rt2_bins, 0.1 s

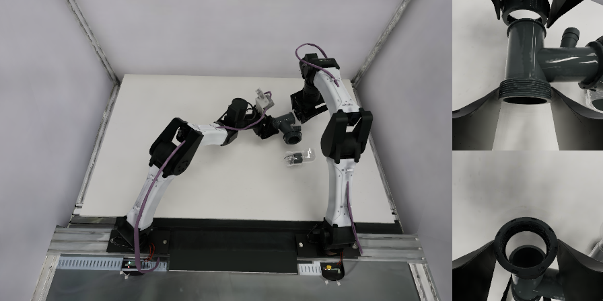R 484 -265 90, 14 -22 -97, -92 -38 -4, 68. L 440 -158 70, 31 -93 -20, -92 -35 19, 57. Camera -120 20 846, 49 1 -87, 2 -100 0

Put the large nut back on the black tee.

0 128 130 129 128 126 127 176 128 127 128 128 128 127 207
